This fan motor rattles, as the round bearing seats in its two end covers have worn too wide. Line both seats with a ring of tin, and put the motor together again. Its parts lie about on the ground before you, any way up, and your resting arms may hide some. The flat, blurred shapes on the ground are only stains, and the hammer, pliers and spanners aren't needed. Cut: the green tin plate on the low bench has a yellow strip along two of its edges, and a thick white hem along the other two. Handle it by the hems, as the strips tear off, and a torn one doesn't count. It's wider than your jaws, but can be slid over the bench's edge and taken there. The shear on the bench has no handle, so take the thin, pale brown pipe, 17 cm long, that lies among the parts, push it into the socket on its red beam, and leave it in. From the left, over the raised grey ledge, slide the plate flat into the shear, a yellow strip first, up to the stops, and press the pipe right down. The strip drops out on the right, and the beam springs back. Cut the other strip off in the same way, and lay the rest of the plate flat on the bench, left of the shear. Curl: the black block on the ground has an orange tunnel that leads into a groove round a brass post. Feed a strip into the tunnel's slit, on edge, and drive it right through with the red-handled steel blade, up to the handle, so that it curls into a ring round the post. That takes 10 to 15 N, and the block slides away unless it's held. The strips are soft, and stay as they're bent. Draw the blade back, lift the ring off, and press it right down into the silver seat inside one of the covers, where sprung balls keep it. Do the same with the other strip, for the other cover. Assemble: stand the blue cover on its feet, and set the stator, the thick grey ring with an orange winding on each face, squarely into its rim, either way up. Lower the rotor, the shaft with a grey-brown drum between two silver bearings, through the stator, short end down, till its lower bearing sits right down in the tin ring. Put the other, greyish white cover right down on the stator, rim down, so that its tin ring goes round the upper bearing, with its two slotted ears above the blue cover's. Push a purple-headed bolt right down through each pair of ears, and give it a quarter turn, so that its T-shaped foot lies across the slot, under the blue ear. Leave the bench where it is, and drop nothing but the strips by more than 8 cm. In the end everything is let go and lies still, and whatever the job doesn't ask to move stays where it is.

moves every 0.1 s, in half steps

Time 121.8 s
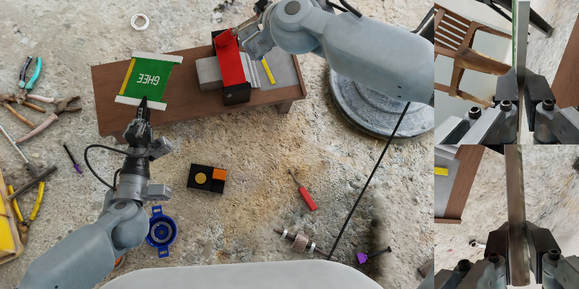C573 R527720396487579560442445560015e601632297 L457736350508503600541591494006e400688217

L502492498495498397495
L498488502497498400495
L498490504495498399495
L500492502493500397495
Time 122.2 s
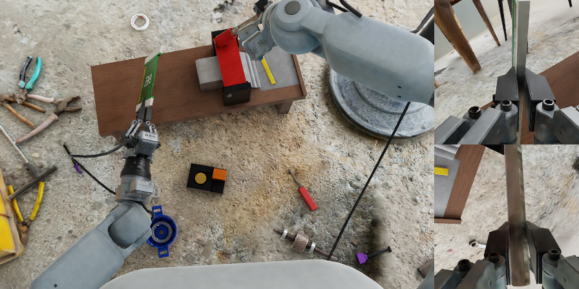C573 R527720396487579560442445560015e601632297 L456737350508502600593535491006e405691211

L502488502495500397495e528514472
L502486502497500400495e532514470
L502486502497500400495
L498488502497498400495
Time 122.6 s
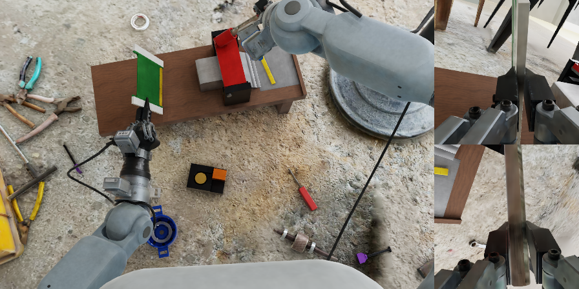C573 R527720396487579560442445560015e601632297 L456738350508502600591459493006e410693206

L502484502497500400495e547516465
L506484500497500398495e566522453
L494484500497498398495
L494484504497498400495
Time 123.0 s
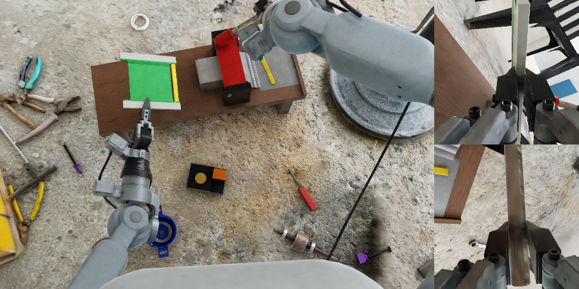C573 R527720396487579560442445560015e601632297 L458739349508501600535406498006e420696200

L498482504497498400495
L523496514500500444495
L544508525505500488495
L560518532
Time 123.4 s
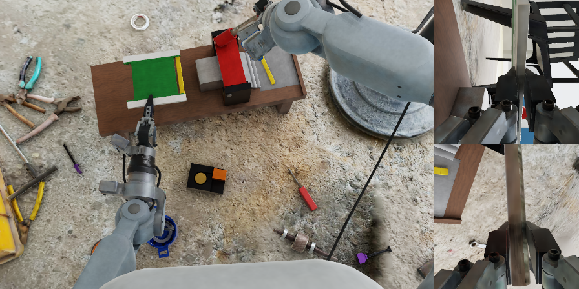C573 R527720396487579560442445560015e601632297 L462741353507500600501400500006e429699201

L570522529
L547510517
L541506515e498504534
L541506519e497504540
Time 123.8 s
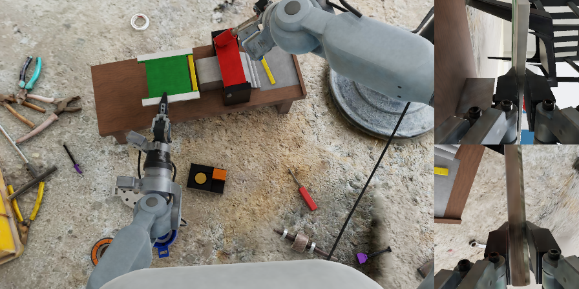C573 R527720396487579560442445560015e601632297 L469746356506500600501400500006e433702207

L553504520504506502495
L535498511
L527496508
L529496510e496500526
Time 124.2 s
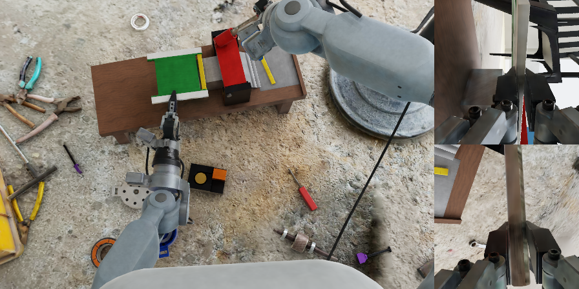C573 R527720396487579560442445560015e601632297 L474749359507501600502400501006e435702212

L533494510e492500529
L531492508504506500495
L525494508
L524494508
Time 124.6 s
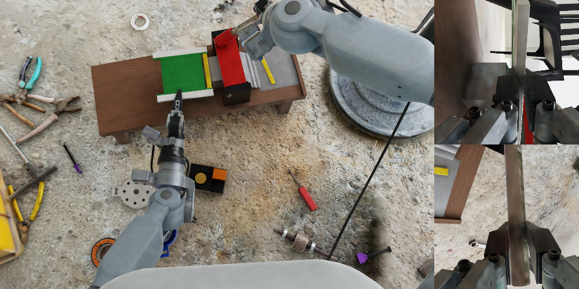C573 R527720396487579560442445560015e601632297 L477750360508501600502400501006e434702216

L527492508
L528492506e494498526
L522490504e488498521
L518486503504504502495
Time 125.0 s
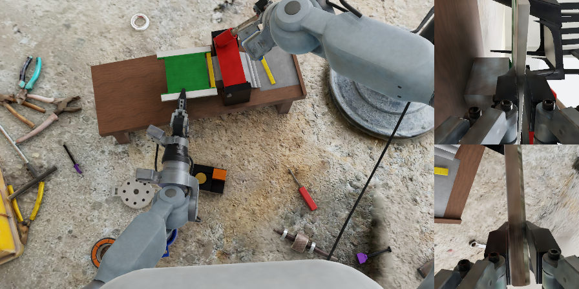C573 R527720396487579560442445560015e601632297 L479751361508501600501400501006e434702219

L512486501
L512486501
L514484501
L514484501
L514484501
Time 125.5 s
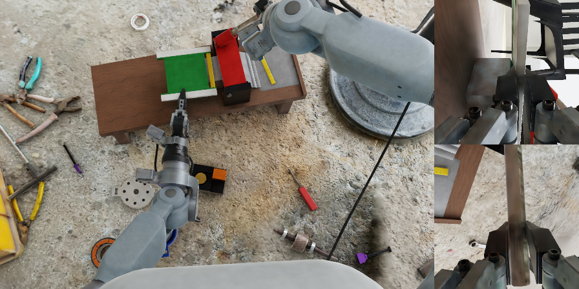C573 R527720396487579560442445560015e601632297 L479752361508501600502400501006e434702219

L514484501
L510486503
L506492502
L504496500
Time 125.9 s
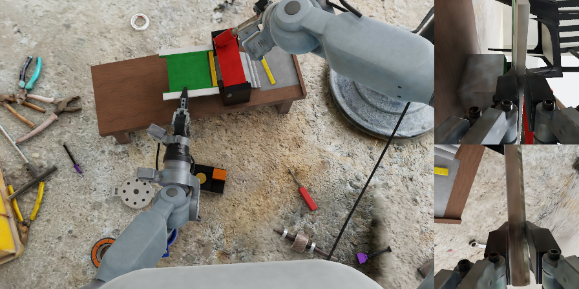C573 R527720396487579560442445560015e601632297 L480750361508500600502400499006e434702219

hold
hold
L504504498502494498495
L506510498502488498495
L512512501498490500495
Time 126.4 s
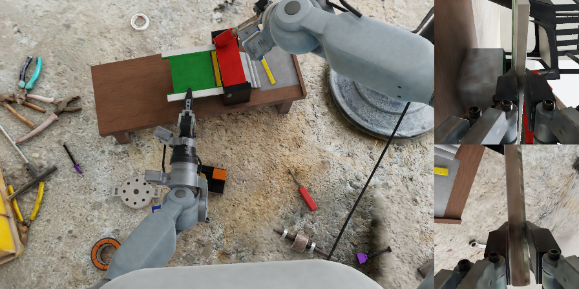C573 R527720396487579560442445560015e601632297 L483750361505498600501400498006e438703220

L508508507
L513502509e500500522
L518502505e496498522
L518502503
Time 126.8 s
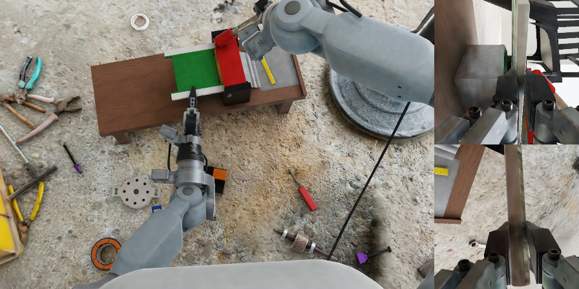C573 R527720396487579560442445560015e601632297 L485750362503499600501400499006e439703223

L514504501
L516504501
L518504501
L516504499
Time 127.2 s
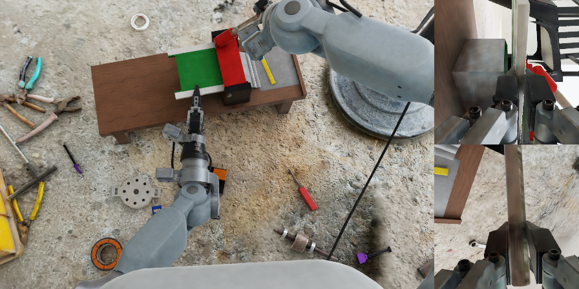C573 R527720396487579560442445560015e601632297 L488750363502499600501400499006e441703224

L508504499e493498512
L504504498e491498509
L504504498
L502504496
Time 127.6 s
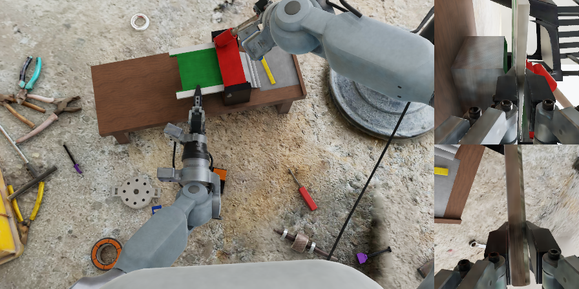C573 R527720396487579560442445560015e601632297 L488750363502499600501400499006e440703226

L502504496
L502506496
L502506496
L502504496
L516504499
L528506502
L524504502
L520504501
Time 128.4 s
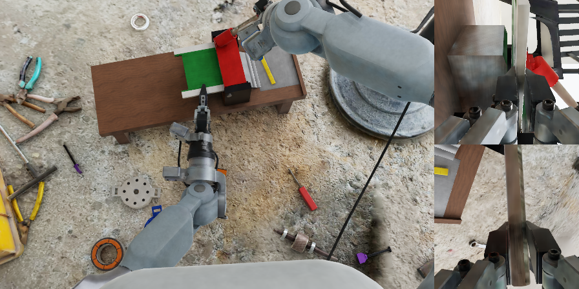C573 R527720396487579560442445560015e601632297 L492750363502499600501400499006e443703227

L520504501
L524502504
L514502501e499498516
L510504501e497498516
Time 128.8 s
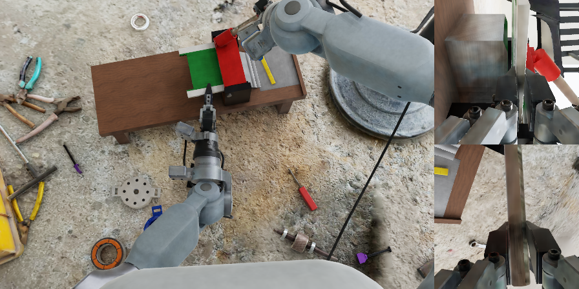C573 R527720396487579560442445560015e601632297 L495750364502499600501400499006e444703229

L514506501
L516506501
L522504502
L524504504
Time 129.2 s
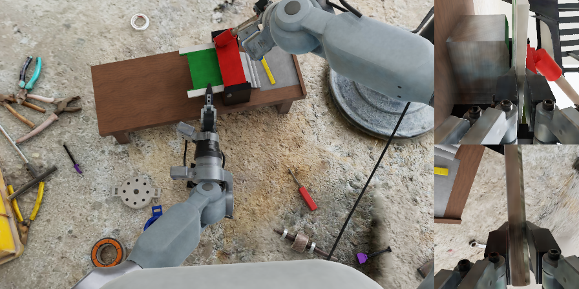C573 R527720396487579560442445560015e601632297 L495751364501498600503400498006e445703230

L524504502
L522502502
L522500502
L522500502
L522500502
L522500502
L522500502
L522500502
L510500499
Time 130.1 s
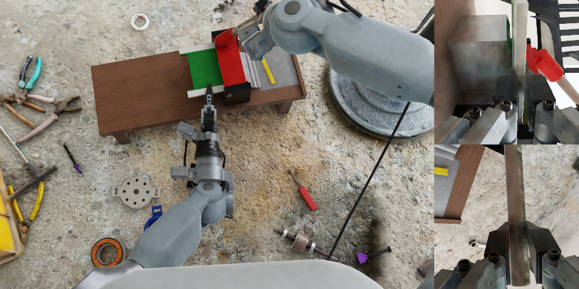C573 R527720396487579560442445560015e601632297 L495751364501498600503400498006e445703230

L496500496
L488500493
L479500490
L481502491
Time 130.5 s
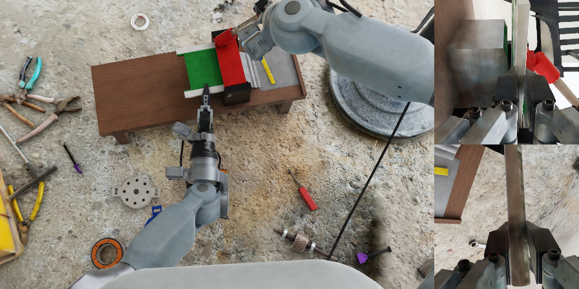C573 R527720396487579560442445560015e601632297 L493750364503498600502400498006e442703229

L488504493
L488506495
L484506495
L480506493
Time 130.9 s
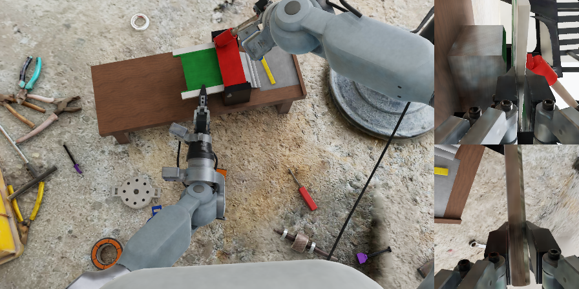C573 R527720396487579560442445560015e601632297 L491750363503498600502400498006e440703228

L480506495e480498499
L482506495e482498503
L494500498
L502496500
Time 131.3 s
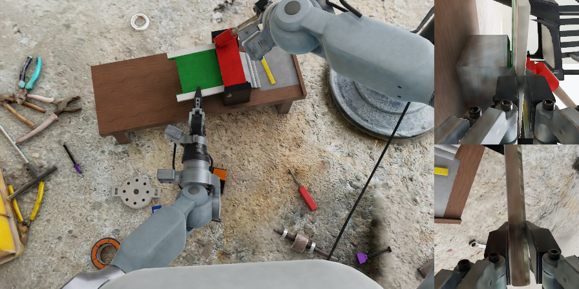C573 R527720396487579560442445560015e601632297 L488751362503499600502400499006e437702228

hold
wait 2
L514500503500504500495
L528500506
L522502504
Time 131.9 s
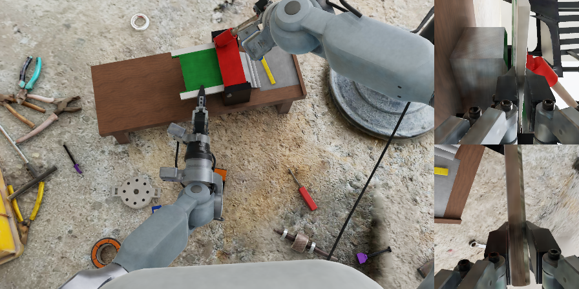C573 R527720396487579560442445560015e601632297 L491750363504498600501400498006e438702229

L520504503500504500495
L520506503
L522504504500504500495
L516502501
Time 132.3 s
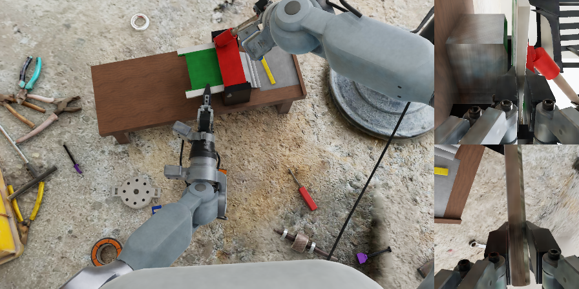C573 R527720396487579560442445560015e601632297 L494750364506498600501400498006e440702230

L512504501
L516506501
L518506501500502500495
L522504502e503498512
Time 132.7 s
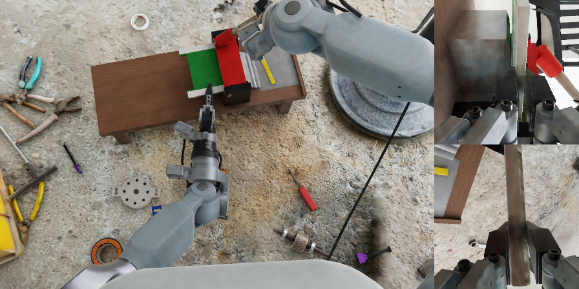C573 R527720396487579560442445560015e601632297 L496751364506498600501400498006e441702231

L524502502e501498514
L514500499
L508502499
L508502499
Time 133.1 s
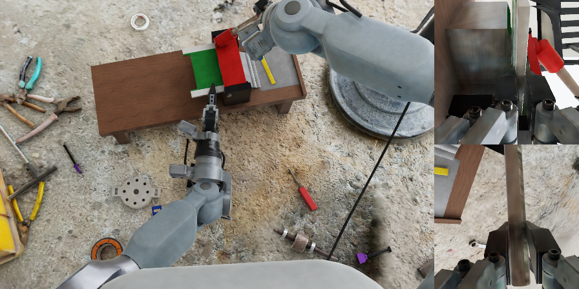C573 R527720396487579560442445560015e602632297 L497751364506498600501400498006e442702233

L506500498
L506500498
L508502499
L508502499
L506500498
R508510501499500510490 L506500498
R514518503497500518490 L508500499
R520524501494500522490 L508502499
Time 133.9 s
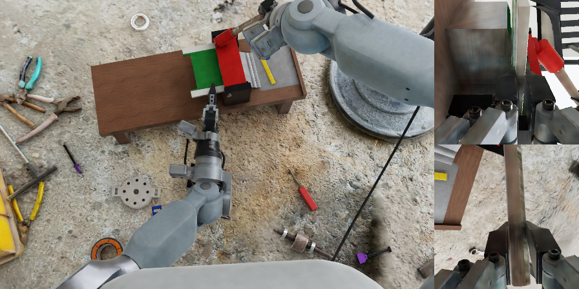C573 R528722396480579559446441560015e605634294 L497751364506498600501400498006e442702233

R520524501494500522490 L506502498
R520526501495502520490 L506500498
R520528501495502520490 L508500499
R518528501497502518490 L508498499
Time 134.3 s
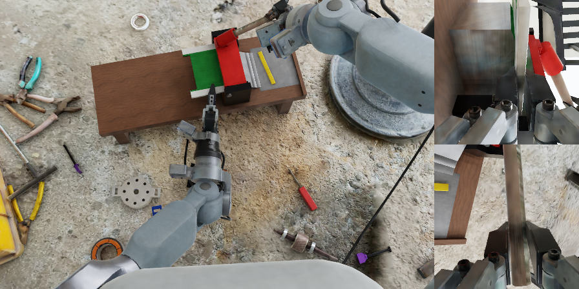C573 R531726397468576556455436562015e609638290 L497752364506499600501400499006e442702233

R516526501497502516490 L508496499
R514522499497500512490 L508496499
R510516499498500506490 L508496499
R510516497496502506490 L508494499
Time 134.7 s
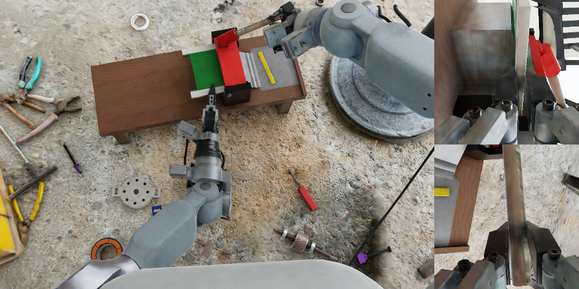C573 R533729397462574555461433563015e610640288 L497752364506499600501400499006e442702233

R510520497495502510490 L508496499
R512520499497500510490 L508498499
R512520499497500510490 L508498499
R508516497 L506500498
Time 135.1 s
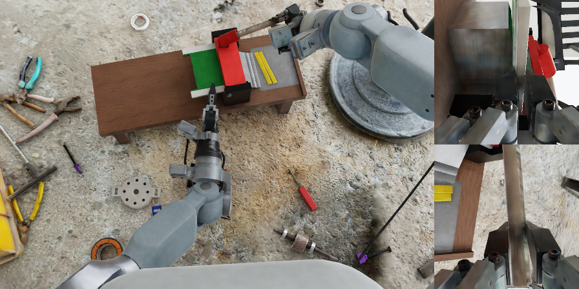C573 R534731398457572554465431564015e611642287 L497752364506498600501400498006e442702233

R506510496 L506500498
R504508496 L508500499
R504508496 L508500499
R504506496 L506500498
R504506496 L506500498
R504506496 L508500499
R504506496 L508500499
R502506496 L506500498
R502504496 L506500498
R502504496 L508500499
R502504498 L508500499
R502504498 L506500498
R502504496 L506500498
R502504496 L508500499
R502504498 L508500499
R502504498 L506500498
R502504498 L506500498
R502504498 L508500499
R502504498 L508500499
R502504498 L506500498
R502502498 L506500498
L508500499
L508500499
L506500498
R492486495503500484490 L506500498
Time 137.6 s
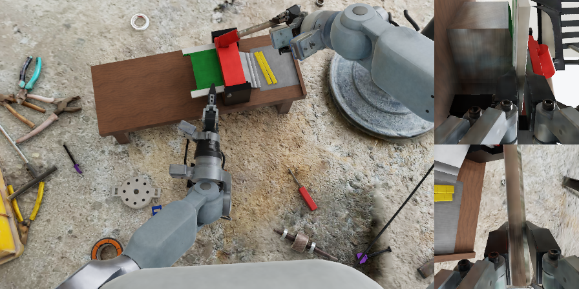C573 R534732397459573554465432564015e610642287 L497752364506498600501400498006e442702233

R484468495506500470490 L508500499
R472456496506498466490 L508500499
R468454496506498466490 L506500498
R466456494508498467490 L506500498
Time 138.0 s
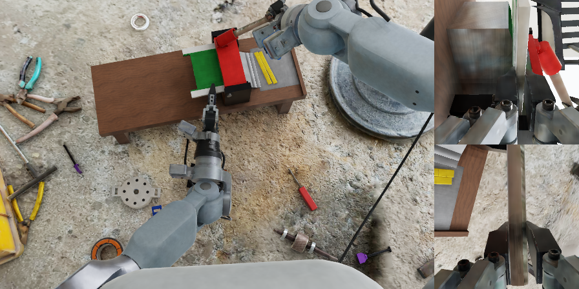C573 R531725396478579558449440562015e606636292 L497752364506498600501400498006e442702233

R464456493508498467490 L508500499
R474472496505498482490 L508500499
R486486501 L506500498
R494494502 L506500498
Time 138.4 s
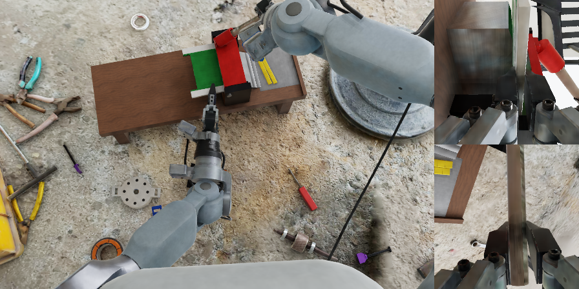C573 R528721395487579560442445560015e602633297 L497752364506498600501400498006e441702233

R494492502 L508500499
R494492502 L508500499
R494492504 L506500498
R494492504 L506500498
R494492502 L508500499
R494492502 L508500499
R494492504 L506500498
R494492504 L506500498
R494492504 L508500499
R494492502 L508500499
R494492502 L506500498
R494494502 L506500498
R494494502 L508500499
R494492504 L508500499
R494492504 L506500498
R494494502 L506500498
R494494502 L508500499
R494492504 L508500499
R494492504 L506500498
R494494502 L506500498
R494494502 L508500499
R494492504 L508500499
R494492504500498500525 L484498495
R494494502500498500525 L463498489
R494492504502500502521 L447502486
R496490506504500502506 L445506486
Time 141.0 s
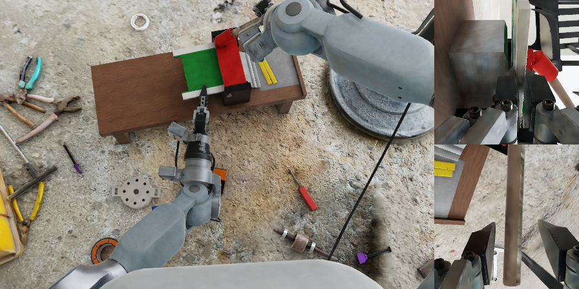C573 R527721395487580559441446560038e602632296 L491751363508498600501400498006e435702230

R499470492 L443504490
R502452476 L441502490
R500442474 L435500479
R496444476 L432498469
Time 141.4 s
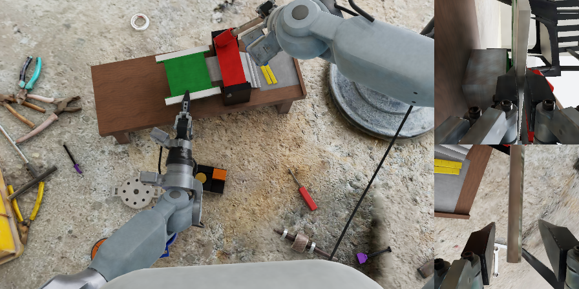C573 R529715389487580559441446561039e606629294 L480751359508498600501400498006e427700225

R495456484 L444498472
R494472496 L448498468
R496484504e502510496 L443500462e474492448
R497488508e500512498 L435506459e476490444
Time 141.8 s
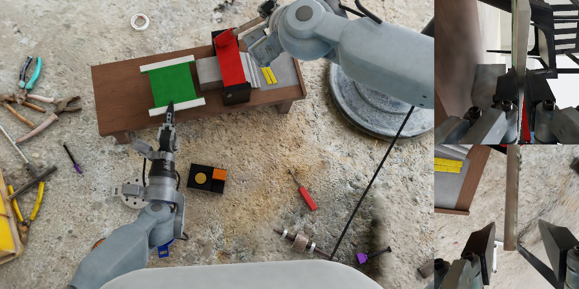C573 R529711387487579559441446560039e608628293 L470751351509498600501400498006e420698218

R494492506 L435520459
R496492506 L441528460
R498490506 L443538460
R498490506 L448546468
